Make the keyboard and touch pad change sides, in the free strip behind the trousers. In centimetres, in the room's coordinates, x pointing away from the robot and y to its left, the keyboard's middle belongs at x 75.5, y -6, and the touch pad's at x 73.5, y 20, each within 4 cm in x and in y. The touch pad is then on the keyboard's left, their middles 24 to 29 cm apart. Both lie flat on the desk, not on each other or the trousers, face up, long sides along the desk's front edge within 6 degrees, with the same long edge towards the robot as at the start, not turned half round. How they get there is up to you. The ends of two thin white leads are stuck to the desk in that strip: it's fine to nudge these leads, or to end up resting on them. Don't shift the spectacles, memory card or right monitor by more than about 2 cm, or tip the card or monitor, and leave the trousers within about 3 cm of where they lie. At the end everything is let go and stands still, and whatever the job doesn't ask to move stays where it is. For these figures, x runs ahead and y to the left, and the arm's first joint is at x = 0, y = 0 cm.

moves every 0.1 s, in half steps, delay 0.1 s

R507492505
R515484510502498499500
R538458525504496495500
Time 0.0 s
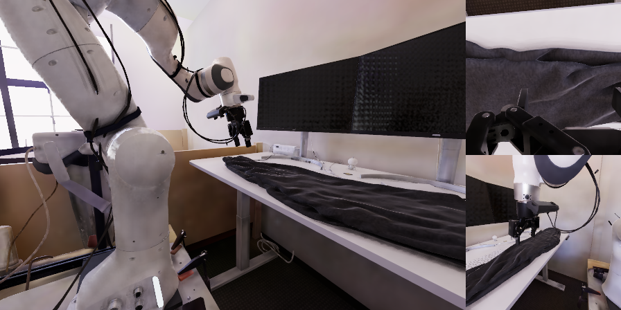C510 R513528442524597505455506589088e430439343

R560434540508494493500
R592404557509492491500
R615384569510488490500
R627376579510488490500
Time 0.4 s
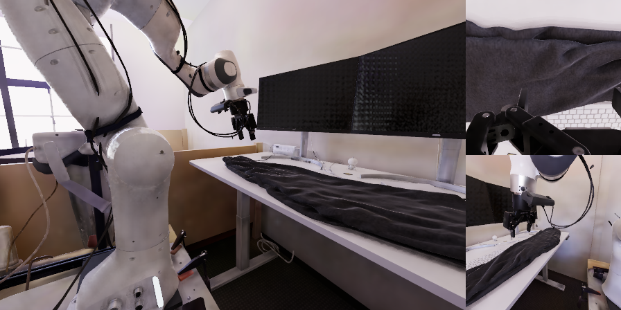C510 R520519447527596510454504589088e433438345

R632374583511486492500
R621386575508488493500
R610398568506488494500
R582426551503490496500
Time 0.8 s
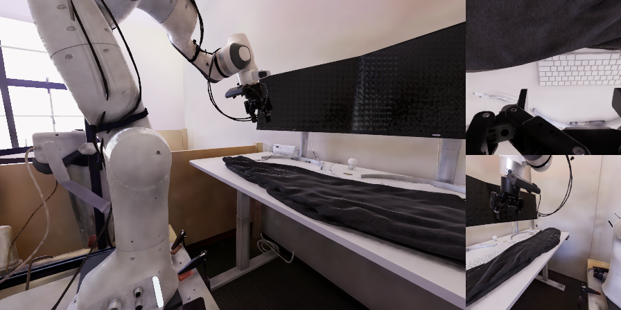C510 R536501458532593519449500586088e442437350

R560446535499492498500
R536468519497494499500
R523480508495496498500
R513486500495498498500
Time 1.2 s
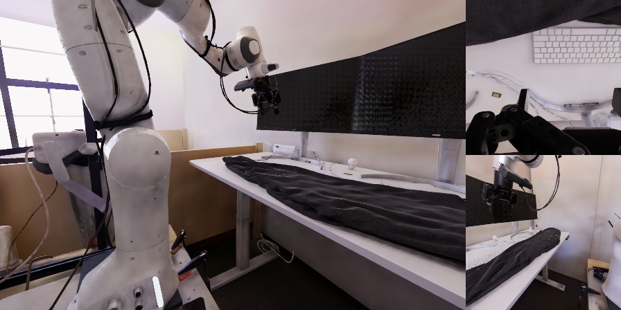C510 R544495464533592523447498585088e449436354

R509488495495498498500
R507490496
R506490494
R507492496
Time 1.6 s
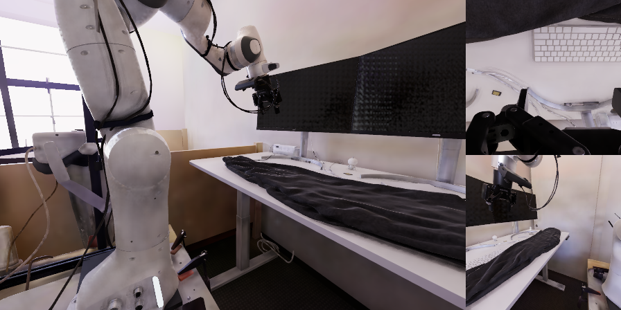C510 R545494464533592522447499585088e449436355

R506494499
R504498500
hold
hold
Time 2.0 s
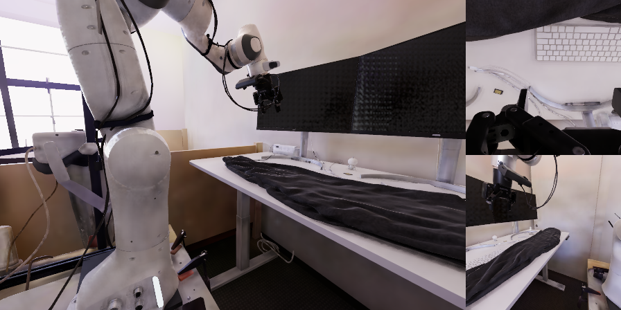C510 R546493464533592521446500584088e450436355

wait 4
R502506499498506501500
R506512499499510503500
R521530500498526505500
R530546502498540508500
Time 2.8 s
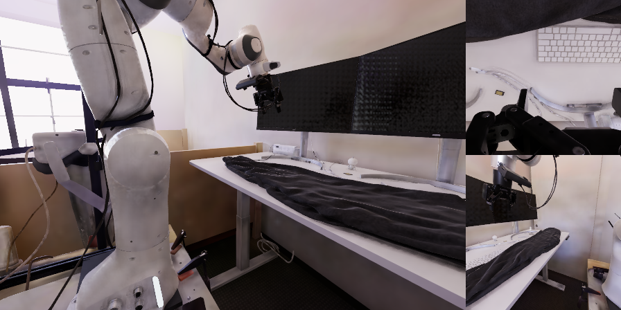C510 R546494463533592519448501585088e451436356

R546568505498558513491
R556584511498570517491
R567596514501580518488
R571600518502586520500
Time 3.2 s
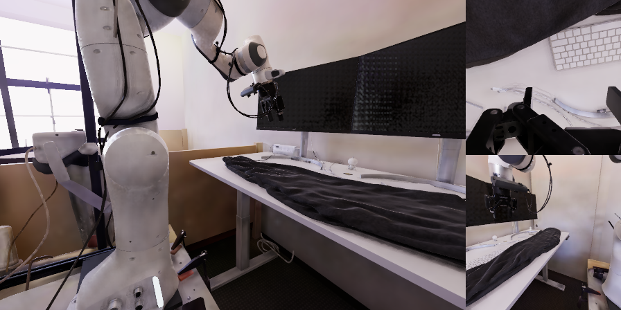C510 R552503462532594508472501596079e458438360

R574604519504588520491
R573604522506588519495
R571602523508588519491
R571602521508590519495
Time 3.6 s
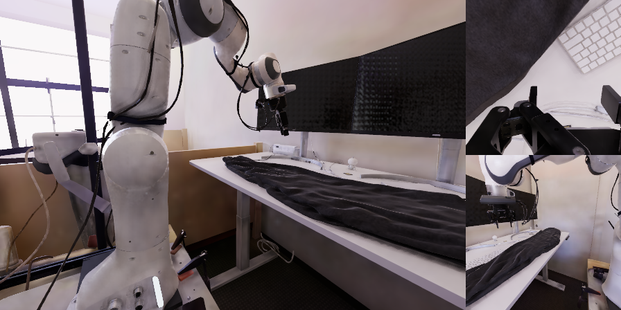C510 R563518462524597497515500599069e474442368

R571604521510590518491
R571606521511588517495
R565610524512586514492
R557612526512582514500
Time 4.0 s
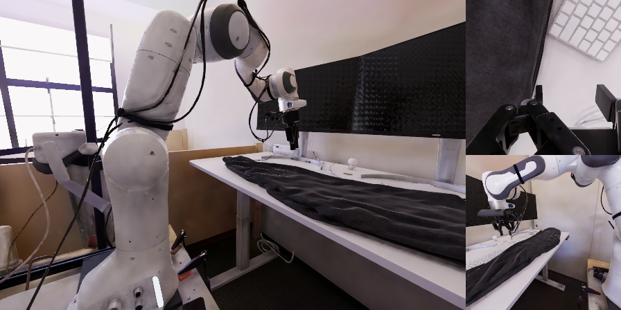C510 R574534461514599493556498583059e489451375

R543604529514570513494
R533594532513560511500
R520570532512542505500
R511552533510528501500
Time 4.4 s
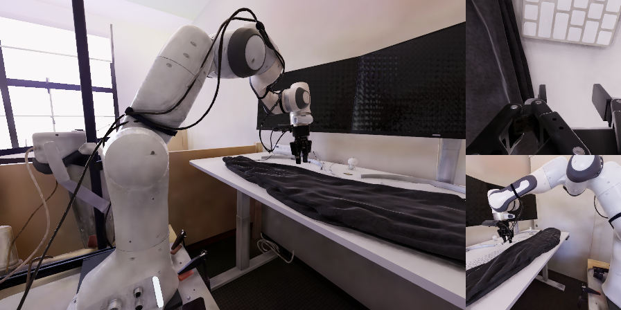C510 R582550461505600493580500560053e498459379

R501528531507516501500
R495512528507512501500
R492504527506508499500
R493502524506506499500
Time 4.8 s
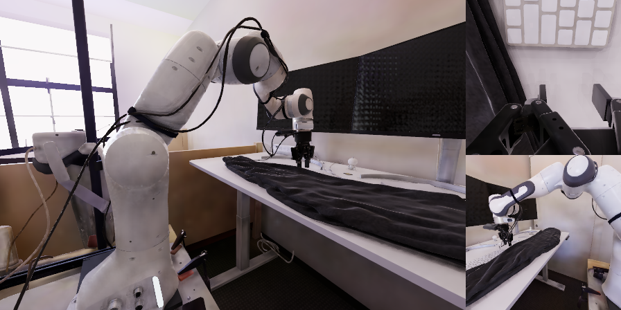C510 R584554462504600494584500554053e501462381

R492504523506506499500
R493504520504506500500
R492504515
R494502510
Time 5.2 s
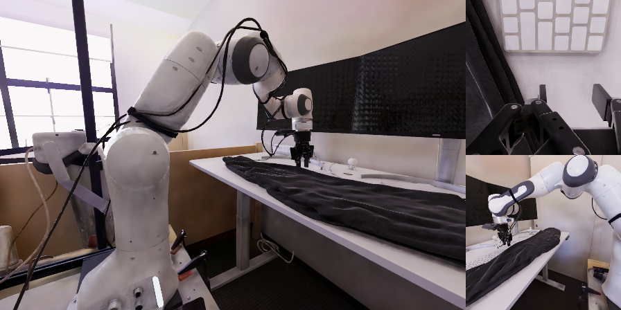C510 R583554464504600496585499552053e500462381

R498502505
hold
hold
hold
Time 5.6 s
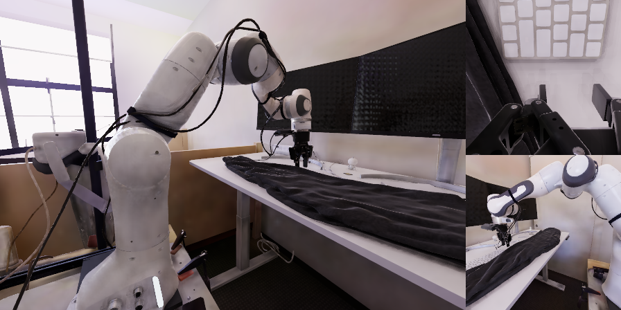C510 R583555465504600496586498551053e500462382

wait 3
R498510501
R498520501
R498532501
R498540501
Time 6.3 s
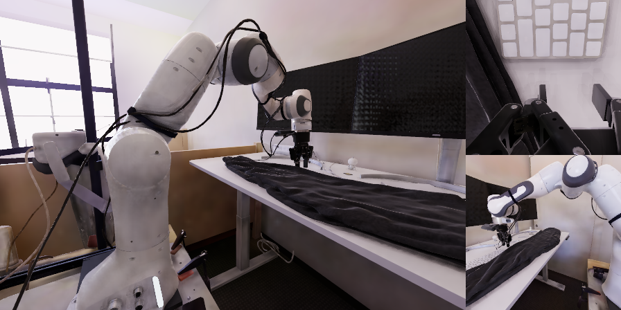C510 R583556465504600496586498551053e500463382

R497538499
R498532496
R497524495
R499518494
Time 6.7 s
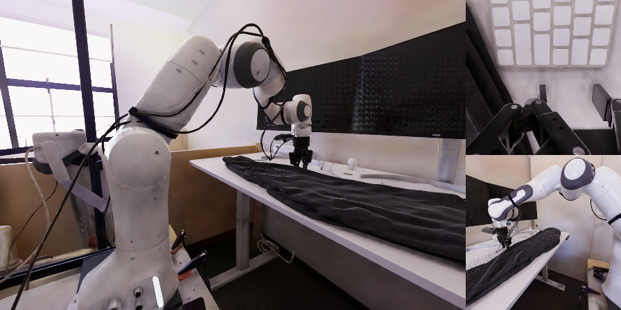C510 R583561465503600497586499552053e502464383

R499514494
R499512494
R497506495
R497502495
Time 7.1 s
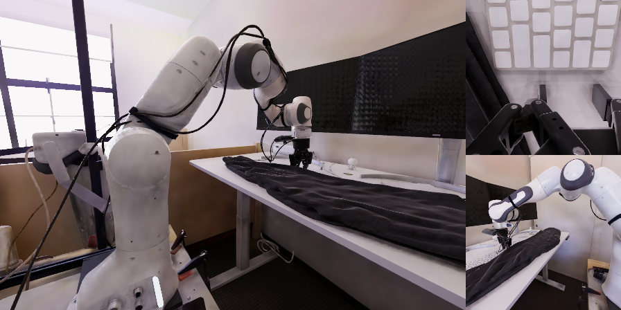C510 R583563465503600497586499552053e502465383

R495502498
R494504501
R487506509
R481508519
R481508528499496498500
R484510534499492498500
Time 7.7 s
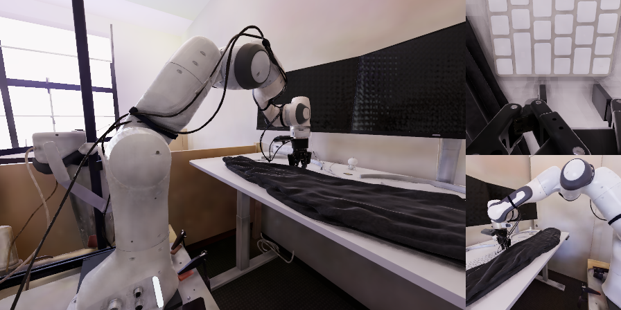C510 R582563467503600497586499552053e502465384

R489510538499490498500
R492510541499488498500
R496510543499486498500
R497510545497484499500
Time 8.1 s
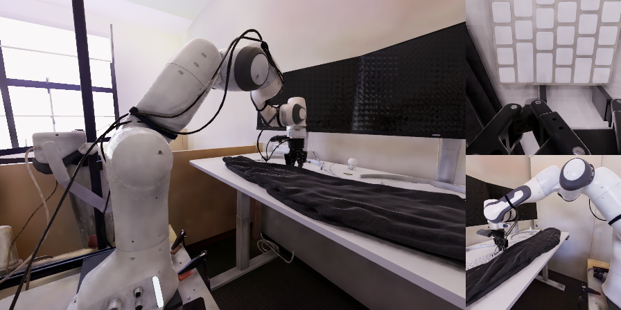C510 R579563472504600498584498554053e501466386

R496510543497482499500
R495510541495482498500
R492512541495482498500
R491512539494482501500
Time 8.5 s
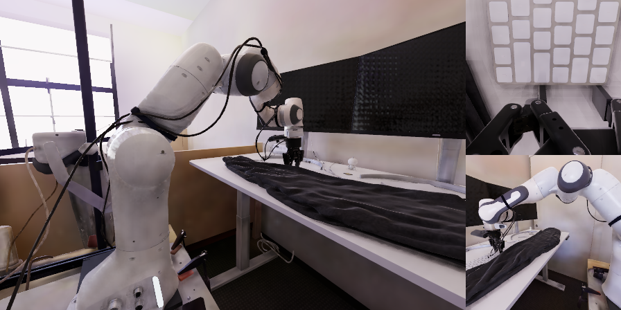C510 R578562479505600500581496559053e501468389

R493514529494484501500
R495514521494486501500
R498508513494490501500
R498502505494492501500
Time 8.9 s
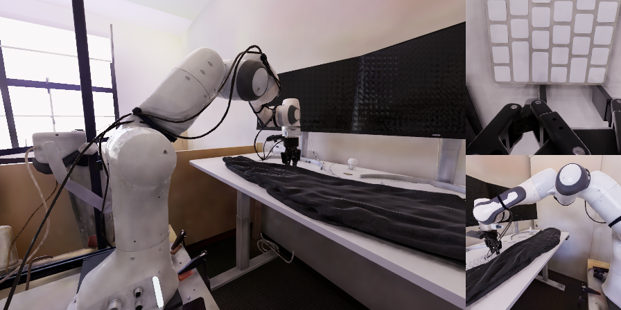C510 R577562483505600500578496563053e501471391

R498508501494492501500
R499514498494494501500
R499512498494494501500
R499512498494494501500
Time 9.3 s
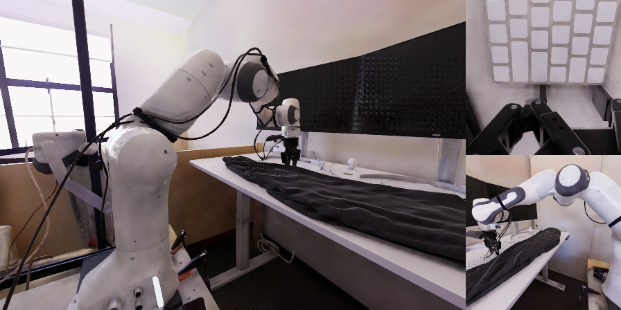C510 R577562484505600499577496563053e502472392

R499512498496494500500
R499512498496494500500
R499512498496494500500
R498512496496494500500
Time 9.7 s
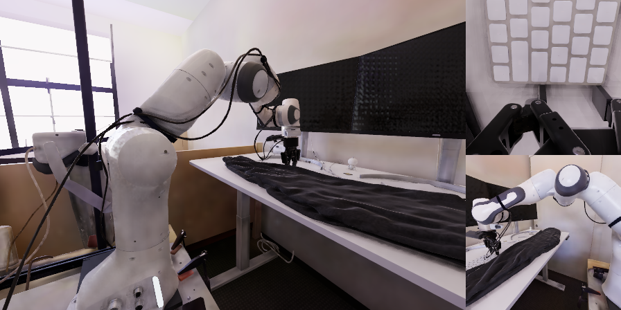C510 R577562484505600499577496564053e502472392

R498512496496496500500
R498512496496496502500
R500512496
R500512496
R500510496
R500508496
R498508501
R496508505
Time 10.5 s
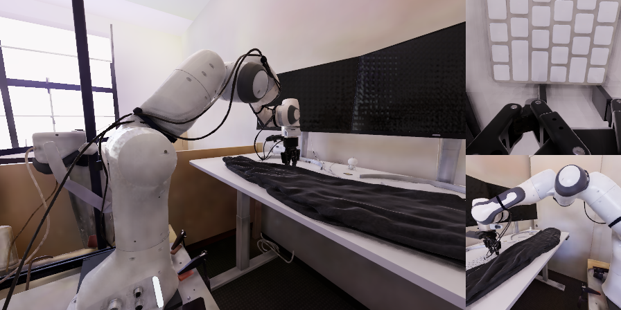C510 R577563484505600499576497565053e502472392

R490506515
R485506526
R481508536
R477508542
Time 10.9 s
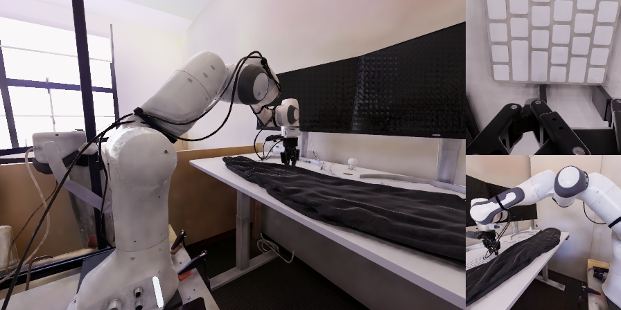C510 R576563486505600499576497565053e502473393

R471508543
R469508540
R465508537
R465508535
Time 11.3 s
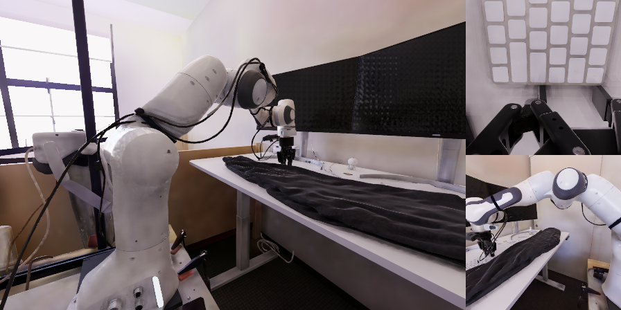C510 R573563491505600499575497567053e501476396

R462508534
R459508534
R459508534
R459508534
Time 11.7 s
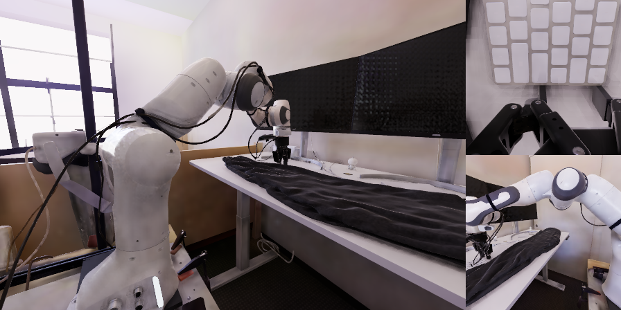C510 R568563496505600499574497567053e500477398

R461508533
R463508532
R469508526
R475508521
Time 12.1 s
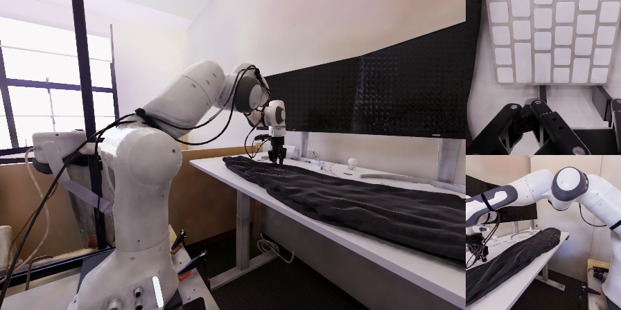C510 R563563501505600498574497567053e498478400

R500500500500500500500
R500500500
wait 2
R502494499e499498498
R504486495e500494496
R506480494e500492496
R506480494e500492496
R505482493
R503484494
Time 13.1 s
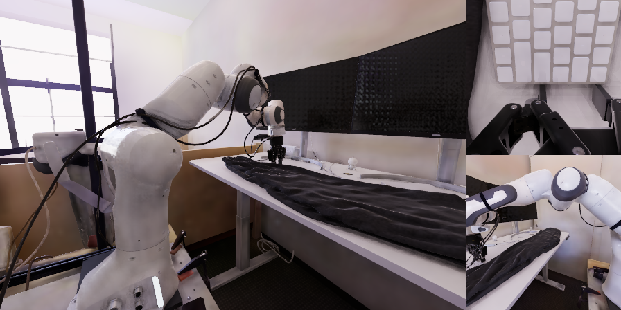C510 R563562501506600499574497567053e498478401

R502486492
R501486493
R501486493
R501486493
R499488494
R500490496
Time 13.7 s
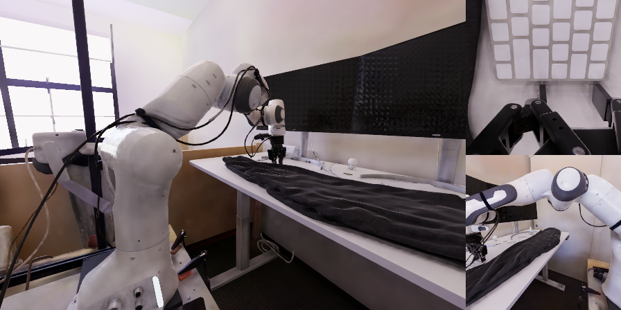C510 R564561501506600499574497567053e498478401

R498492496
R496494497
R496496497
R496498497
